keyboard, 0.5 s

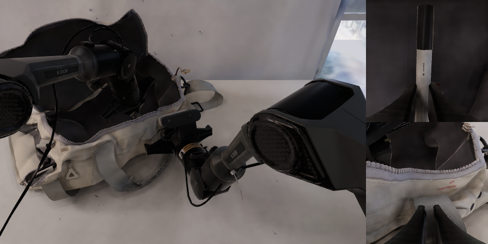R -41 424 482, -39 18 90, 92 0 39, 8. L -142 425 544, -3 91 41, 69 -28 67, 12. Camera 471, -1 65 76, 100 1 0

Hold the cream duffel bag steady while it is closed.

R> a2 r2 x1 L> a7 f11 w6 k1 q1 x12
